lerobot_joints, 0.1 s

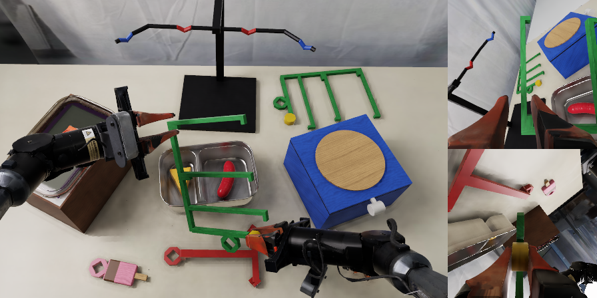R joints 11 83 -19 96 53 78, 203 -81 133, 25 84 -48, -65 51 56, 16. L joints -1 93 -56 83 -57 -16, 373 78 261, 44 -87 -23, -71 -18 -68, 25. Camera -20 -20 849, 50 0 -86, 1 -100 0
{"right_j1.pos": 10.9, "right_j2.pos": 82.8, "right_j3.pos": -19.5, "right_j4.pos": 96.2, "right_j5.pos": 53.0, "right_j6.pos": 77.5, "right_grip.pos": 15, "left_j1.pos": -0.8, "left_j2.pos": 92.9, "left_j3.pos": -55.7, "left_j4.pos": 83.0, "left_j5.pos": -57.4, "left_j6.pos": -15.9, "left_grip.pos": 24}

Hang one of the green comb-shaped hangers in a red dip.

{"right_j1.pos": 8.9, "right_j2.pos": 79.7, "right_j3.pos": -22.6, "right_j4.pos": 93.9, "right_j5.pos": 52.6, "right_j6.pos": 76.9, "right_grip.pos": 1, "left_j1.pos": 3.2, "left_j2.pos": 89.8, "left_j3.pos": -52.9, "left_j4.pos": 86.0, "left_j5.pos": -60.0, "left_j6.pos": -16.7, "left_grip.pos": 25}
